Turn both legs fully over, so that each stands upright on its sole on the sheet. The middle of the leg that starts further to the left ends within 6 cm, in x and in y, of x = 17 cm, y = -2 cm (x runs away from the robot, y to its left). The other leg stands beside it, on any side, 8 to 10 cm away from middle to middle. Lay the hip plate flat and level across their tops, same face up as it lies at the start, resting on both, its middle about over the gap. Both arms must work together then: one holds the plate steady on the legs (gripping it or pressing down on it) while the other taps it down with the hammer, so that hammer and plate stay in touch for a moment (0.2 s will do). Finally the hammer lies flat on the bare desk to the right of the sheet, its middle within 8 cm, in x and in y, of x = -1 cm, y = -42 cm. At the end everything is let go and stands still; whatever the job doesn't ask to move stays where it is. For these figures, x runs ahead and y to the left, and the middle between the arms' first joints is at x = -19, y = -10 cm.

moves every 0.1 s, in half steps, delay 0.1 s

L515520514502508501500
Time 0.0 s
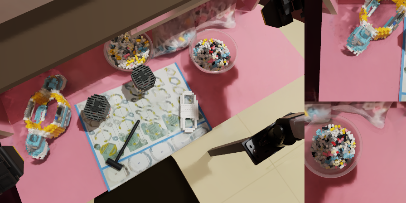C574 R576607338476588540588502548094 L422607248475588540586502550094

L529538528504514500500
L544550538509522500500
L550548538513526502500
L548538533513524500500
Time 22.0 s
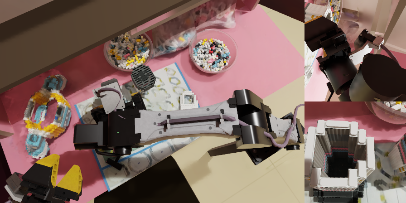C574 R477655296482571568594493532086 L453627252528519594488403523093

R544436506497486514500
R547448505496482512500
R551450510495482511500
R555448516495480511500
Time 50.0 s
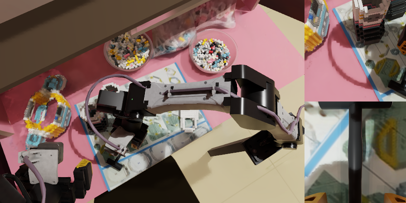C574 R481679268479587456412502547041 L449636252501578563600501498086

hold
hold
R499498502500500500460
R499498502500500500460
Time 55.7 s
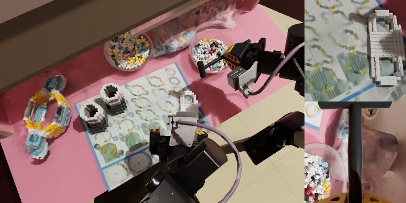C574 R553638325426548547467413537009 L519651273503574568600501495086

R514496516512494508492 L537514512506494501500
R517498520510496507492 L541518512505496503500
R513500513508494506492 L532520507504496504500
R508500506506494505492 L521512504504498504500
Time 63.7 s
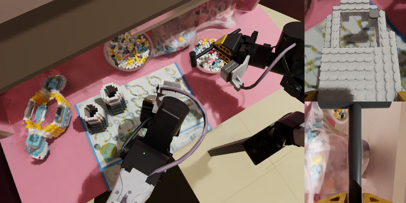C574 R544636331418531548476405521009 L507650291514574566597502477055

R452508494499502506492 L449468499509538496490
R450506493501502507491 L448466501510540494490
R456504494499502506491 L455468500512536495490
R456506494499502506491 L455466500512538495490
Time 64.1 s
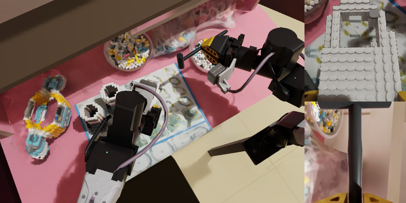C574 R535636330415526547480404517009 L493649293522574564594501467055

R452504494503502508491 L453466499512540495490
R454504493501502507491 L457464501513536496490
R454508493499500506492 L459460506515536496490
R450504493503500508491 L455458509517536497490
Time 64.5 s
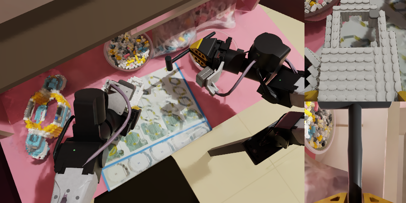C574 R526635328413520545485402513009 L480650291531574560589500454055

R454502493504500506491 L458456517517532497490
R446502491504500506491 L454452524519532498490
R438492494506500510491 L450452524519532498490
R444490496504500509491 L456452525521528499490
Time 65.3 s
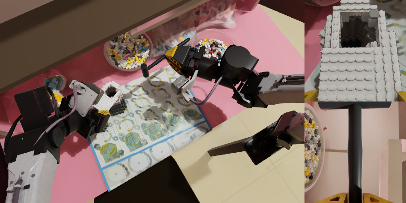C574 R509638324409510541492401506009 L462653291542574552580497440055

R449474499504502509491 L498486517514510498490
R449472499506500510491 L499492515513508497490
R458470499505502512491 L503494513509506496490
R464474500504502509491 L505496507506504496490
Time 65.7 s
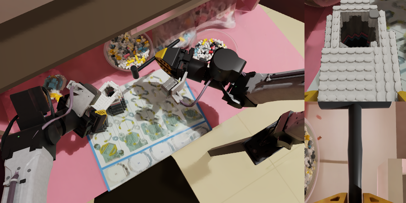C574 R503638324409508541494400505009 L460653292543573554578500438055

R467474499503502508491 L506498505504504496490
R469472500504500509491 L507500504504504496490
R467472499504500509491 L507504504504504496490
R468474497503500508491 L508506502
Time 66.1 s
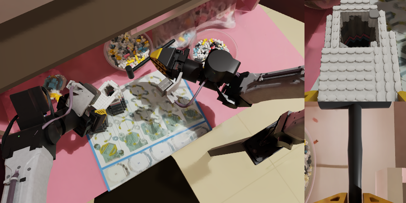C574 R500638324409506541495400504009 L460653292544572555578501437055

R468474497503500508491 L506506501
R474472498503500508491 L506508501
R480474499503502508491 L507508499
R483474498504502506491 L505506498
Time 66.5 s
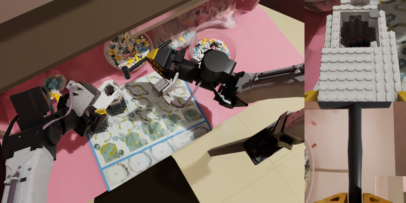C574 R498638324409506540495400503009 L460653293544571555577501437055

R485476499504500506491 L505508498
R485476499504500506491 L505508498
R485476499504500506491 L505508498
R487480500 L505508498
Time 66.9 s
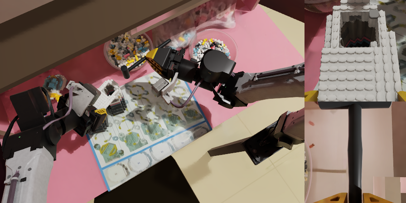C574 R497637324409504540496400503009 L461653293545570556577501437055

R493488501 L505508498
R497496501 L504508497
L504508497
L504508497
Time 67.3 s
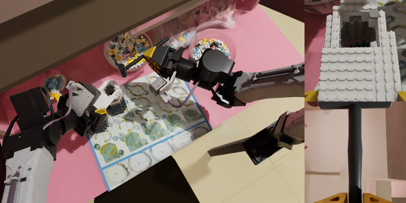C574 R496635324409502541498400502009 L461653293545570556577501436055

L504508497
L504508497
R475502483 L504508497
R451508464 L504508497
R436512453 L504508497
R441516457 L504508497
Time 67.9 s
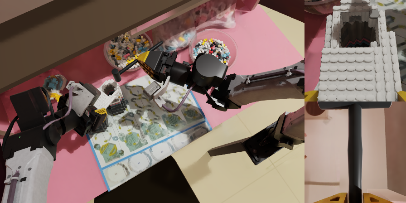C574 R490636319408502539498400501009 L461653293545569556577501436055

R451514469500506500491 L504508497
R460510478500508500491 L504508497
R476508490500508500491 L504508497
R486516497500506500491 L504508497
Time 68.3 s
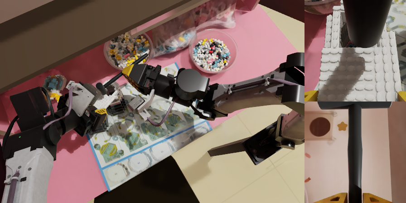C574 R481638312408502538498400501009 L461653293545569556577501436055

R493524501 L504508497
R494530499 L502508496
R495528497 L504508497
R496516498 L504508497
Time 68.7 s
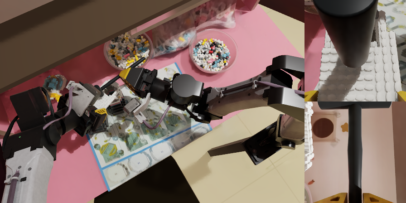C574 R479641311408502540499400501009 L461653293545569556577501436055

R498514499 L504508497
R500514500 L502506496
R500520500 L502508496
R500524500 L504508497
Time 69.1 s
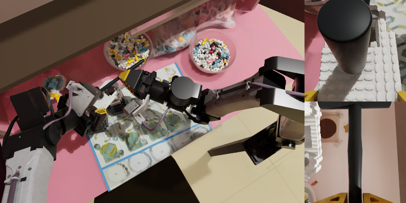C574 R478643311409501541499400501009 L461653293545569556577501436055

R502520501 L504508497
R503514499 L504508497
R503508499 L502508496
R503508499 L502508496
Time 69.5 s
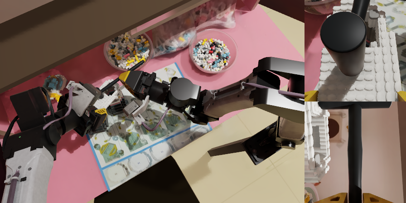C574 R478645311409501541499400501009 L461653293545569556577501436055

R503508499 L504506497
R503508499 L504506497
R503508499 L502508496
R503508499 L502506496
R503508499 L502506496
R503508499 L502506496
R503508499 L502506496
R503508499 L502506496
R503508499 L502506496
R503508499 L502506496
R503462499501500503491 L502506496
R504418500502500510491 L502506496
R503430499500500504491 L502506496
R502448501501500503491 L502506496
R522458513 L502506496
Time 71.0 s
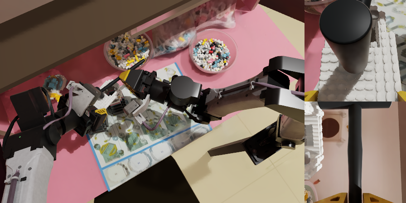C574 R479643311409505541496400502009 L461653293546569556577501436055

R546454525501500507491 L502506496
R569446532502500510492 L502506496
R580448545502500510491 L501506498
R577454538502498510491 L501506498
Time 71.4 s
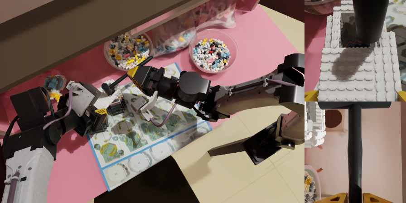C574 R486642314410507542494400503009 L461653293546569556577501436055

R576452527497496510491 L501506498
R578446519493496510492 L501506498
R570444513490496511491 L501506498
R568454507484496510491 L501506498
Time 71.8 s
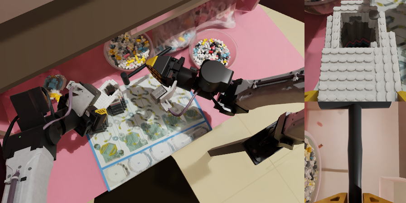C574 R499639320411507544494400505009 L461653293546569556577501436055

R571472502476498504491 L499506497
R571486497470500498491 L499506497
R565484495469500500491 L501506498
R559484494470502501491 L501506498
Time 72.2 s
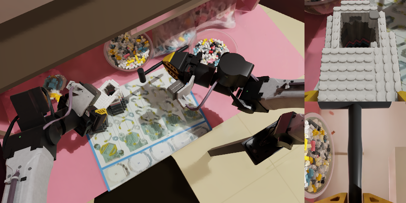C574 R510639321412518545489402518009 L461653293546569556577501436055

R557490493470502498491 L499506497
R555492492468502497491 L499506497
R555492494470502498491 L501506498
R552490495469504500491 L501506498
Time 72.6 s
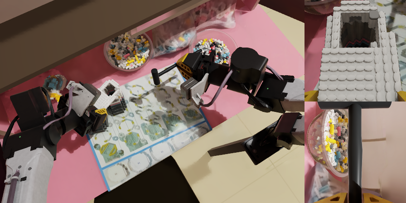C574 R521643320416533543482408535009 L461653293546569556577501436055

R548488493469504500491 L499506497
R548486493467504499491 L499506497
R545478496469502500491 L501506498
R545472496469504500491 L501506498
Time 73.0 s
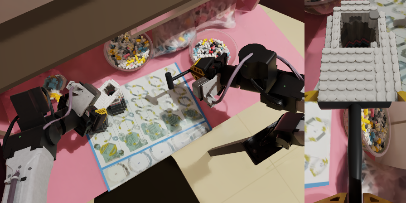C574 R532650318423551539474420554009 L461653293546569556577501436055

R546472494467502499491 L499506497
R547476490463504497491 L499506497
R548478488463504497491 L501506498
R548476488464502500491 L501506498
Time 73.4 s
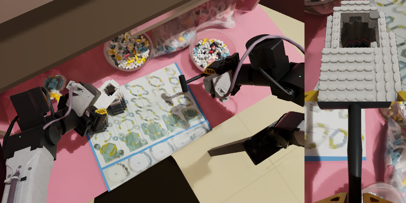C574 R543654316433569529469439573009 L461653293546569556577501436055

R549474491466502501491 L499506497
R548476493469500500491 L499506497
R550480494468500497491 L499506497
R555486494468500497492 L501506498
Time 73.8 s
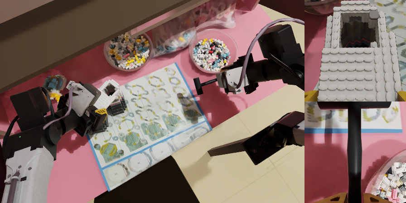C574 R556657313443581514470464588009 L461653293546569556577501436055

R557488497470500498491 L501506498
R532480503487496504492 L499506497
R529490505488496505491 L499506497
R538502501483498503492 L499506497
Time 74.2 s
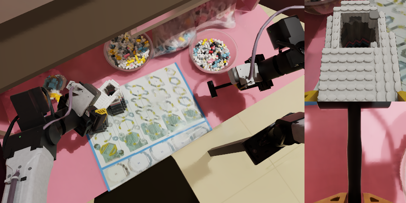C574 R567660311451587499472485595009 L461653293546569556577501436055

R537508503484500501492 L501506498
R524522501487498503492 L501506498
R515530501490498502492 L499506497
R512536495487500500492 L499506497
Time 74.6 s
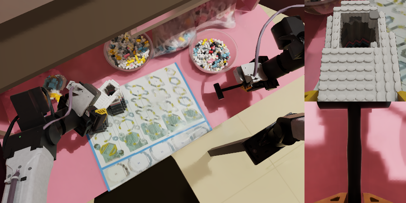C574 R573665311454588489473498596009 L461653293546569556577501436055

R508540493492500503492 L499506497
R504536493 L499506497
R501530494 L499506497
R501516494497502505492 L501506498
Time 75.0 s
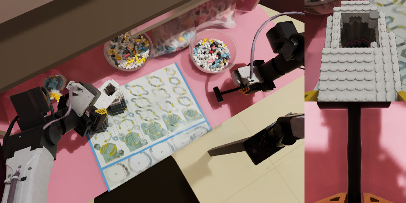C574 R574673311455588485472502596009 L461653293546569556577501436055

R500512496497502505491 L501506498
R499512497499502506491 L499506497
R498514495499502506491 L499506497
R498510495499502506491 L499506497
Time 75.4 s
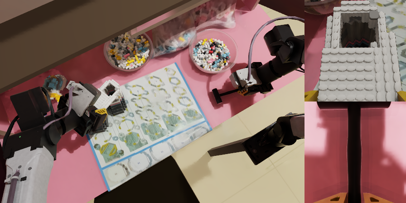C574 R574676310456588485472502596009 L461653293546569556577501436055

R498508495499502506491 L501506498
R499510497499502506491 L501506498
R498510495497502505491 L499506497
R498504495497502505491 L499506497
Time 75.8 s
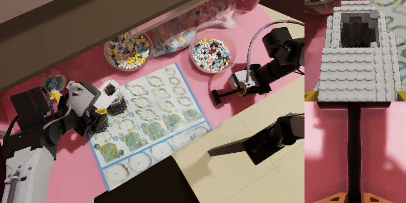C574 R574679310455588485472502596009 L461653293546569556577501436055

R497498496499502506491 L499506497
R496496498499502506491 L499506497
R497496496499502506491 L499506497
R497496496499502506491 L499506497
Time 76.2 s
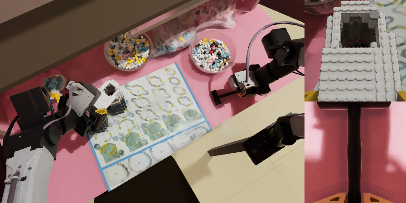C574 R574679310456588485472503596009 L461653293546569556577501436055

R497496496499502506491 L499506497
R496494498499502506491 L499506497
R496494498 L501506498
R496494500 L501506498
R496496500 L499506497
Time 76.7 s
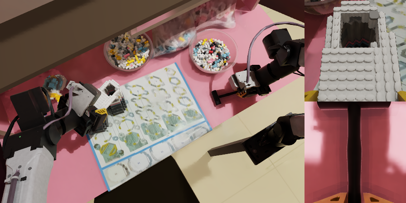C574 R574679310454588485473502596009 L461653293546569556577501436055

R497496501 L499506497
L499506497
L501506498
L499506497
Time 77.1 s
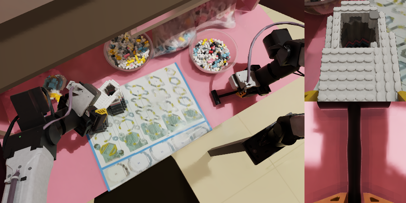C574 R574679310453587485473502596009 L461653293546569556577501436055

R500498500501500498540 L498504499497498501539
R500500500501500498540 L499502502497498501539
R500500500501500498537 L498494504499498502526
R501502498500500500513 L497470510507498504500
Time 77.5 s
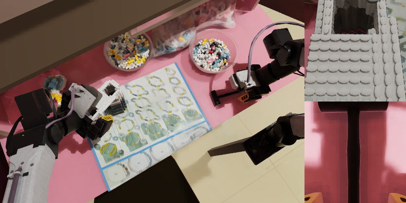C574 R574679310453587485473501596054 L461658292546572552577497436093

R504488506503500499506 L488452505512500504500
R504472513507500499500 L480440504513500504500
R509450522509500500500 L469418496519500507500
R512434535513500500500 L455394491525500508500
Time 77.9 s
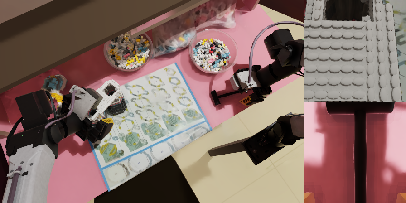C574 R574677309453587484473503596059 L461659289547574549577493437093

R514424534512500499500 L449370477530502511500
R515422523507498499500 L449356468532504512500
R513436518507498499500 L462368470532506512500
R512452517507498499500 L471388481530506511500
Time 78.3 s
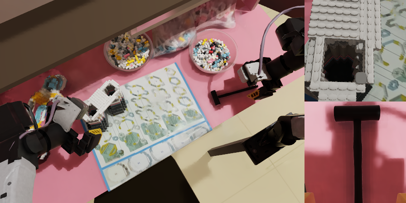C574 R576665310452587485474503597059 L454651279546575548579491439093

R511464514505498498500 L483408489527508509500
R509468513 L485416495525506508500
R508476515505498498500 L487420504526504511500
R506478514505498498500 L486420506528504512500
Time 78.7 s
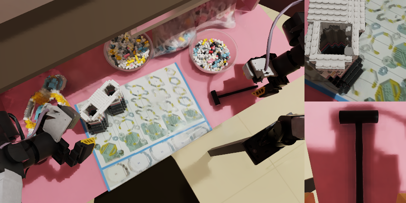C574 R577660310452586484473503596059 L452647274548574547577490438093

R506478514505500498500 L487422504526502511500
R507478513 L487422504524502510500
R507478513 L487422504524502510500
R507476513505498498500 L487424504524502510500
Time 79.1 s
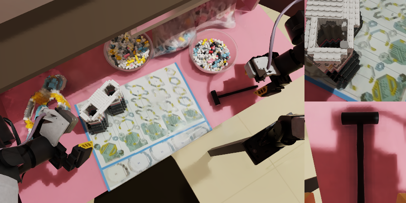C574 R578658310452586484474504596059 L452646271548574547577490437093

R506478514 L487426504524500510500
R505482516505498498500 L488428510526500511500
R506488514505500498500 L490430515526500511500
R506490514 L492434516524502510500
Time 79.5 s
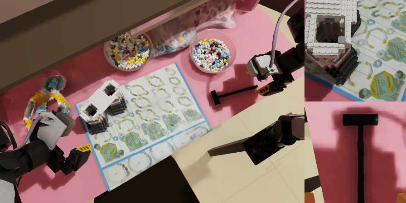C574 R578656310452586484473503596059 L451644270548574548577490437093

R505492512 L492436516522500509500
R505492512 L490436515522500509500
R504494509 L490436515522500509500
R504498506 L494446513519500507500
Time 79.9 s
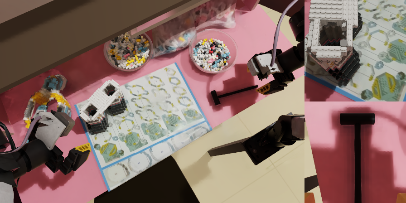C574 R578655311452586485473501596059 L451640271547572551577495436093

R503500504 L498466508512500504500
L498488504
hold
hold
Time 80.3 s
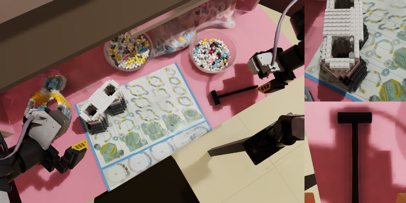C574 R579655312452587486473501596059 L450636272546570555577500436093

hold
hold
hold
hold
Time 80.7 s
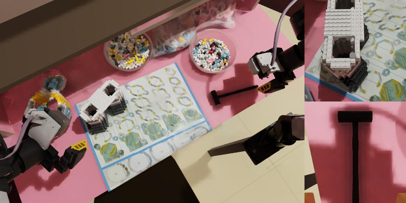C574 R579655312453587486473501596059 L450636272545570555577500436093

hold
hold
hold
hold
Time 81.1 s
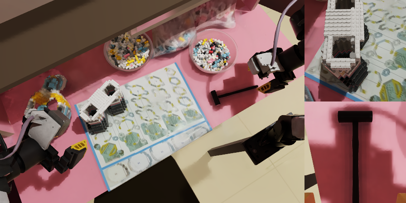C574 R579655312453587486473501596059 L450636272545570555577500436093

hold
hold
hold
hold
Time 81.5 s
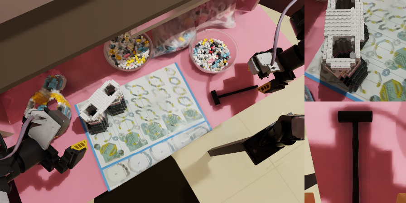C574 R579655312453587486473501596059 L450636272545570555577500436093

hold
hold
hold
hold
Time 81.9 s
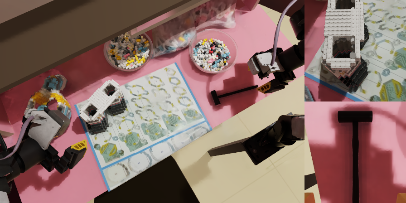C574 R579655312453587486473501596059 L450636272545570555577500436093

done
